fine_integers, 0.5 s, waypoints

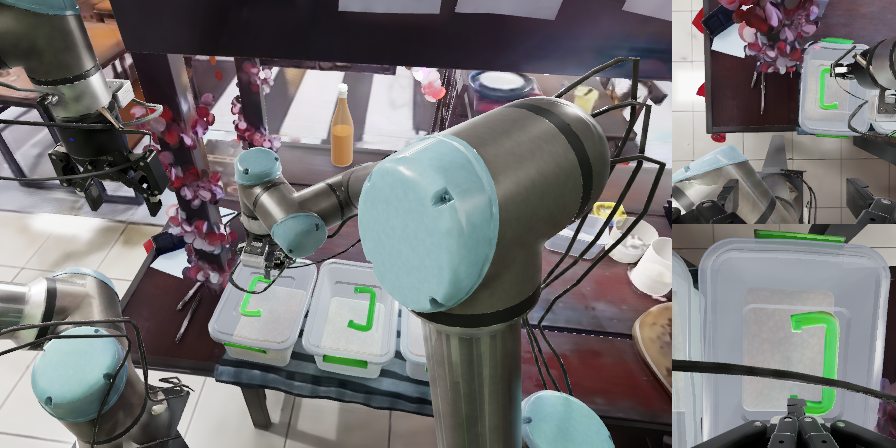R 333 154 171, 9 7 -99, 3 100 7, 0. L 186 303 465, -1 -1 -100, 0 -100 1, 87. Camera -252 -71 899, 72 10 -69, 13 -99 0
33262,15449,17067,518,30489,1105,0,18600,30254,46529,31343,-42,-87,8748

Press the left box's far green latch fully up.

47367,14369,14461,1015,34504,224,5,18599,30251,46538,31329,-48,-73,8727
